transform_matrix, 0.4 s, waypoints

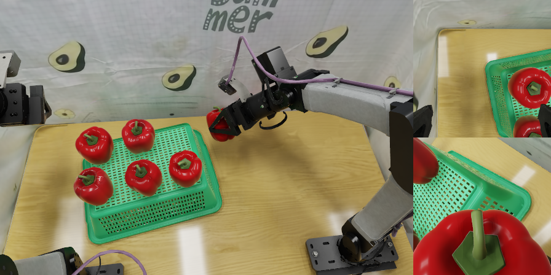R 311 -46 143, 9 76 -64, 66 -53 -53, 69. L 276 345 299, 45 -4 -89, -4 -100 2, 89. Camera -103 38 773, 51 -6 -86, -12 -99 0
right matrix: 0.746 0.659 0.093 0.311 0.373 -0.530 0.762 -0.046 0.552 -0.534 -0.641 0.143; gripper: 0.069
left matrix: 0.895 -0.036 0.445 0.276 -0.022 -0.999 -0.036 0.345 0.446 0.022 -0.895 0.299; gripper: 0.089

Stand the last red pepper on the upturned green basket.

right matrix: 0.239 0.970 -0.041 0.312 0.392 -0.058 0.918 0.044 0.888 -0.236 -0.394 0.198; gripper: 0.064
left matrix: 0.893 -0.028 0.449 0.276 -0.014 -0.999 -0.034 0.345 0.450 0.024 -0.893 0.299; gripper: 0.090
